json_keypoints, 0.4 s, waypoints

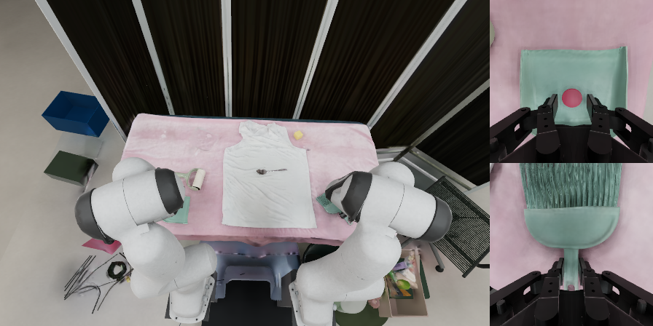R 323 -431 23, -1 1 -100, 58 -81 -1, 19. L 302 390 26, 0 0 -100, -100 -5 -1, 40. Camera -89 50 1164, 50 1 -86, 6 -100 2
{"right": {"points": [324.3, -431.7, 143.3, 311.9, -414.7, 23.6, 334.8, -446.8, 23.1]}, "left": {"points": [301.1, 389.1, 145.6, 271.6, 388.1, 25.5, 331.8, 390.9, 25.8]}}

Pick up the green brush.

{"right": {"points": [338.9, -406.9, 201.2, 331.2, -395.9, 81.5, 340.6, -413.9, 81.0]}, "left": {"points": [301.2, 391.5, 185.4, 271.6, 387.3, 65.3, 331.8, 390.3, 65.5]}}
